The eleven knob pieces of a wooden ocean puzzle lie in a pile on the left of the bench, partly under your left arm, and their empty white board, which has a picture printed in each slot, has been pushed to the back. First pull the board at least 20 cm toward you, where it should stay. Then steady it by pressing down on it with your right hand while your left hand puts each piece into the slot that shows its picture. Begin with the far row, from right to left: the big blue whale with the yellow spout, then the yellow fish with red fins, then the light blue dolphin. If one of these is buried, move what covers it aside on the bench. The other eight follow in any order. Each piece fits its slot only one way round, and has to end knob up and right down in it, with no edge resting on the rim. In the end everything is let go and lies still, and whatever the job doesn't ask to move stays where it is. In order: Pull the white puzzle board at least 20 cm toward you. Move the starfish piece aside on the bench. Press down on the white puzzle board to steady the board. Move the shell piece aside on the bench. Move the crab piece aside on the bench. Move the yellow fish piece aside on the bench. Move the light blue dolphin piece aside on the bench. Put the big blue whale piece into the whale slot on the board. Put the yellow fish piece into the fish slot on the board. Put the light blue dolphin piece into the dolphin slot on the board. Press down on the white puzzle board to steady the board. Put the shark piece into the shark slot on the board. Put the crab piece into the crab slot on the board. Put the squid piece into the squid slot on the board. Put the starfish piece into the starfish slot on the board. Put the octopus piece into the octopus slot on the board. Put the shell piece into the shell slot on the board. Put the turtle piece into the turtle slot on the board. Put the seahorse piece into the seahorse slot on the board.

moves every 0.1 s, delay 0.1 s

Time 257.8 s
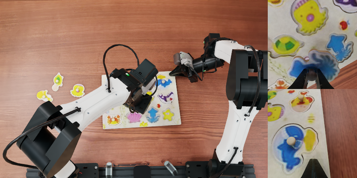C571 R535716341417556492496508600000 L504704306516599502583487446010

R509525487494498489500 L522503501506529505491
R509525487495498489500 L522504501506529505491
R509525487495498489500 L520505501505529506491
R509525487494498489500 L519506501505529506491
R509525487494498489500 L518508502504529506491
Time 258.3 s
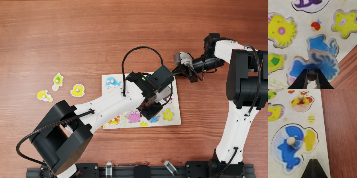C571 R535716341417556492496508600000 L512704303512599503560495420010

R509525487495498489500 L516510501504529506491
R509525487495498489500 L512512502503530507491
R509525487494498489500 L509514502502530507491
R509525487494498489500 L507514504502530506491
R509525487495498489500 L505514504501529505491
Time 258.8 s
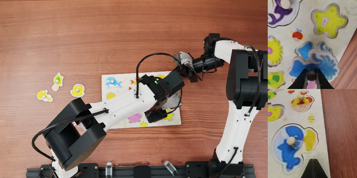C571 R535716341417556492496508600000 L516708301507600502529500404010

R509525487495498490500 L505511504501523504491
R509525487494498489500 L505510504500524503491
R509525487494498489500 L505510504500526503491
R509525487494498489500 L505509505500521502491
R509525487495498489500 L504509504499519502491
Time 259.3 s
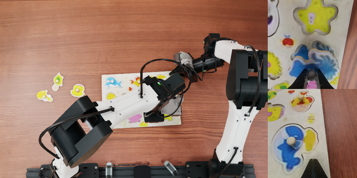C571 R535716341417556492496508600000 L516711300503600501501501400010

R509525487495498489500 L504510504499518503491
R509525487494498489500 L504509504499514502491
R509525487494498489500 L505507504500509502491
R509525487495498489500 L505505504500506501491
R509525487495498489500 L505505504500504501491
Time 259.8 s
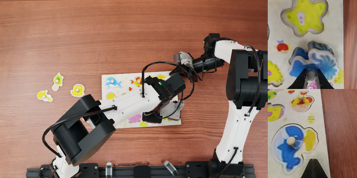C571 R535716341417556492496508600000 L515712300502600500485501401010

R509525487494498489500 L505505504499503501491
R509525487494498489500 L505505504
R509525487495498489500 L503504503
R509525487495498489500 L502502502
R509525487494498489500 L501500502
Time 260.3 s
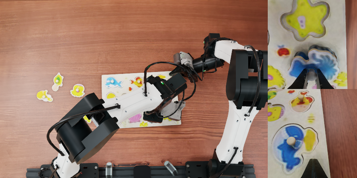C571 R535716341417556492496508600000 L516714301501600500482500402010

R509525487494498489500
R509525487495498490500
R509525487495498489500
R509525487494498489500
R509525487494498489500
R509525487495498489500
R509525487495498489500 L500503499
R509525487494498489500 L499506499499501501491
R509525487494498489500 L498507499
R509525487495498489500 L498508498499501502491
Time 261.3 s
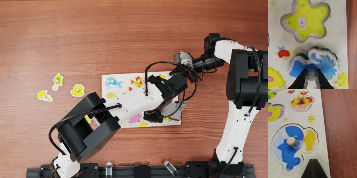C571 R535716341417556492496508600000 L516714301500600499481499402010

R509525487495498489500 L498507498499500502491
R509525487494498489500 L498507498
R509525487494498489500 L498506499499500501491
R509525487495498489500 L498505499
R509525487495498489500 L498505499
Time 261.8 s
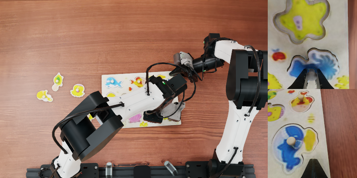C571 R535716341417556492496508600000 L516716301498600498481498402010

R509525487494498489500 L498505499
R509525487494498489500 L498505499
R509525487495498489500 L498505498
R509525487495498489500 L498505498
R509525487494498489500 L498505498
R509525487494498489500 L498505498
R509525487495498489500 L501504499500503500491
R509525487495498489500 L504503500500506499491
R509525487494498489500 L505502501501507499491
R509525487494498489500 L505500501501498498491
R509525487495498489500 L506499501501488498491
R509525487495498489500 L506499501501496498491
R509525487494498489500 L506499501500506497491
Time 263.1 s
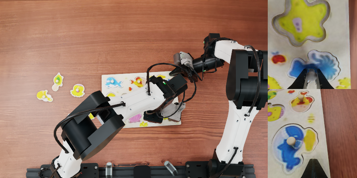C571 R535716341417556492496508600000 L516717301498600498480498402010

R509525487494498489500 L503500500500504498491
R509525487495498489500 L500501499499499499491
R509525487495498489500 L498502498498494500491
R509525487494498489500 L499502498499494500491
R509525487494498489500 L499502498499495500491
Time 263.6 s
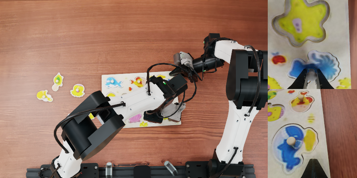C571 R535716341417556492496508600000 L516717301498600498479498402010

R509525487495498489500 L499502498499496500491
R509525487495498489500 L499502498499497500491
R509525487494498489500 L499502498499497500491
R509525487494498489500 L499502498
R509525487495498489500 L499502498
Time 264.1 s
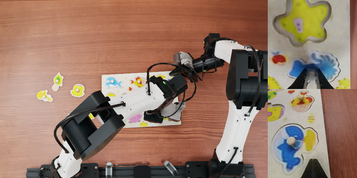C571 R535716341417556492496508600000 L516717301498600498481498402010

R509525487495498489500 L499502498
R509525487494498489500 L499502498
R509525487494498489500 L501496500500500499527
R509525487495498489500 L503490502502501498527
R509525487495498489500 L507472505505501493518
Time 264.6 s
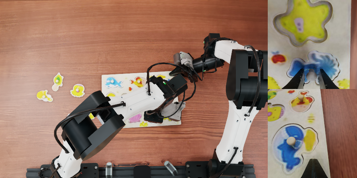C571 R535716341417556492496508600000 L516717300498600497483497401026

R509525487494498489500 L511454510509501489500
R509525487494498489500 L496452511511498488500
R509525487495498489500 L480455511511494488500
R509525487495498489500 L477470507508494493500
R509525487494498489500 L470483506505494497500
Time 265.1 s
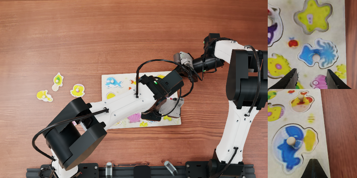C571 R535716341417556492496508600000 L514707302508600505487506401035

R509525487494498489500 L465489505505494498500
R509525487495498489500 L461488506506494498500
R509525487495498489500 L460484508507493497500
R509525487494498489500 L460485507507494497500
R509525487494498489500 L464488506506495498500
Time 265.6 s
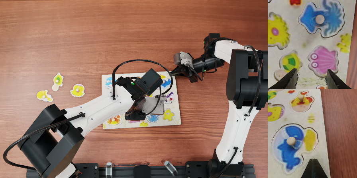C571 R535716341417556492496508600000 L500707303508599507499508400035

R509525487495498489500 L463489506506495499500
R509525487495498489500 L461490506507495499500
R509525487494498489500 L468490505506496499500
R509525487494498489500 L467490505507496499500
R509525487495498489500 L463491505506495499500
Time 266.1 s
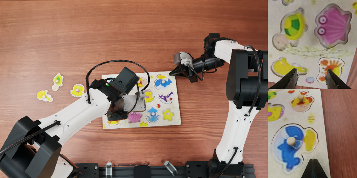C571 R535716341417556492496508600000 L485707304507599511511510401035

R509525487495498489500 L470491504506497500500
R509525487494498489500 L472491504506497500500
R509525487494498489500 L469492503506496500500
R509525487495498489500 L463493504506493500500
R509525487495498489500 L464492504506493500500
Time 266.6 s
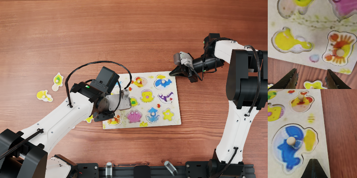C571 R535716341417556492496508600000 L472707304506599514522512403035

R509525487494498489500 L467494503505493500500
R509525487494498489500 L469495502505494500500
R509525487495498489500 L480495502505497500500
R509525487495498489500 L483497501503497500500
R509525487494498489500 L485499500502497500500
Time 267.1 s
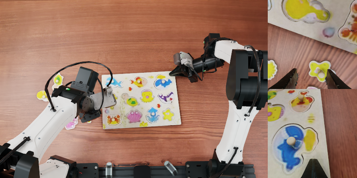C571 R535716341417556492496508600000 L460707305504599516535514407035

R509525487494498489500 L486499499502497500500
R509525487495498489500 L490501498501499500500
R509525487495498489500 L492502498500500500500
R509525487494498489500 L494503498499500500500
R509525487494498489500 L495503497
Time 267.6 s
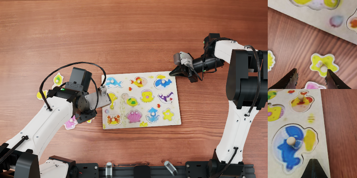C571 R535716341417556492496508600000 L456709304503599514541512410035

R509525487495498489500 L497504497498502500500
R509525487495498489500 L498504496498502500500
R509525487494498489500 L498505496498503500500
R509525487494498489500 L499501498
R509525487495498489500
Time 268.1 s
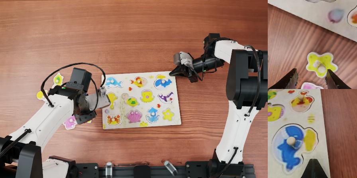C571 R535716341417556492496508600000 L455711303502600510542508410035

R509525487495498489500 L499498500
R509525487494498489500 L499498500
R509525487494498489500 L499498500
R509525487495498489500 L500498500
R509525487495498489500 L501497500
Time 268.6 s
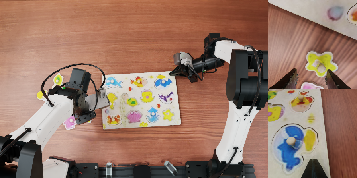C571 R535716341417556492496508600000 L455712302502600509541508409035

R509525487494498489500 L501497501
R509525487494498489500 L501497501
R509525487495498489500
R509525487495498489500
R509525487494498489500
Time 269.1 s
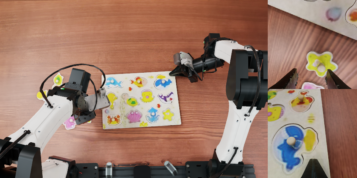C571 R535716341417556492496508600000 L455711302503599510539509408035

R509525487494498489500
R509525487495498489500 L499505497497499501500
R509525487495498489500 L499509495495499501500
R509525487494498489500 L499512494493499502500
R509525487494498489500 L499513493493499502500
R509525487495498489500 L500509495495499501500
R509525487495498489500 L500508496495499501500
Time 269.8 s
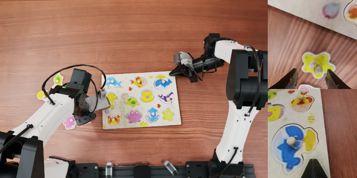C571 R535716341417556492496508600000 L455714301502600506539505408035

R509525487494498489500 L500510495494500502500
R509525487494498489500 L499511494494499502500
R509525487495498489500 L500509495495499502500
R509525487494498489500 L500506497496500501500
R509525487494498489500 L500505497497499501500
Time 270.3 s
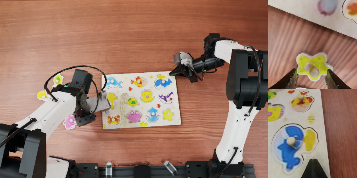C571 R535716341417556492496508600000 L454716300501600501539501408035

R509525487495498489500 L500504498
R509525487495498489500 L500503499
R509525487494498489500 L500503498
R509525487494498489500 L500503498
R509525487495498489500 L500502499
R509525487495498489500
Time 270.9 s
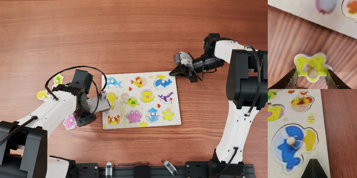C571 R535716341417556492496508600000 L454717299500600500540499408035

R509525487494498489500
R509525487494498489500
R509525487495498489500
R509525487495498489500 L500500501500500500464
R509525487494498489500 L500499501500500500465
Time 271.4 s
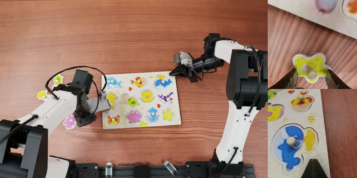C571 R535716341417556492496508600000 L454717299500600499540499409023

R509525487494498489500 L500499501500501500489
R509525487495498489500 L500499502501501500491
R509525487495498489500 L501499502501501500491
R509525487494498489500 L500499501500501500491
R509525487494498489500 L501494504503500500491
R509525487495498489500 L502489508506500499491
R509525487494498489500 L503477515513500498491
R509525487494498489500 L504466520519500496491
